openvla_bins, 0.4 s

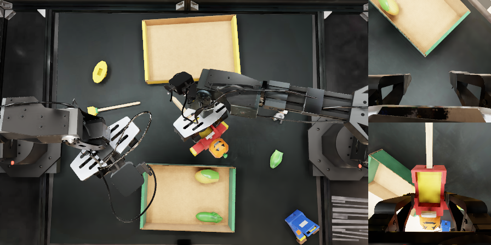R 53 25 701, 3 42 91, 78 -57 24, 51. L -146 79 636, 17 36 92, -73 67 -13, 51. Camera 847, 0 -7 -100

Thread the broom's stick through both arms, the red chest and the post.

137 108 144 145 124 97 144 108 111 152 135 120 96 191
